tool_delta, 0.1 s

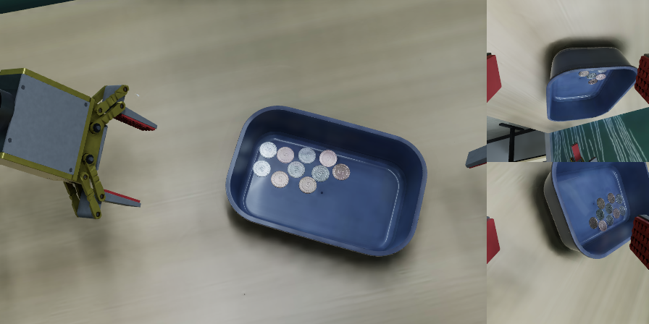R 286 810 269, -68 74 -2, -63 -57 53, 83. L -117 818 300, 58 81 2, 18 -16 97, 83. Camera 952, 0 94 35, 100 0 0

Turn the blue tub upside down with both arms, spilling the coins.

R508496515496505543500 L480518524499492488500
